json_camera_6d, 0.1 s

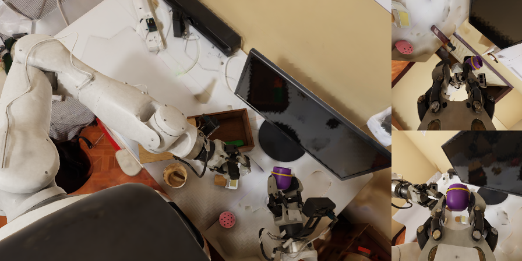R 214 122 775, -11 -91 39, 87 10 49, 54. L 121 95 808, 80 38 46, 59 -59 -55, 28. Camera 1041, 0 -27 -96
{"right": {"position": [0.214, 0.122, 0.775], "rotation": [0.487, -0.396, -0.778, 0.866, 0.104, 0.489], "gripper": 0.054}, "left": {"position": [0.121, 0.095, 0.808], "rotation": [-0.055, -0.714, 0.698, 0.592, -0.587, -0.552], "gripper": 0.028}}

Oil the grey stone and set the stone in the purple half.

{"right": {"position": [0.213, 0.118, 0.770], "rotation": [0.483, -0.373, -0.793, 0.868, 0.087, 0.488], "gripper": 0.013}, "left": {"position": [0.119, 0.081, 0.798], "rotation": [-0.017, -0.742, 0.670, 0.598, -0.545, -0.588], "gripper": 0.000}}
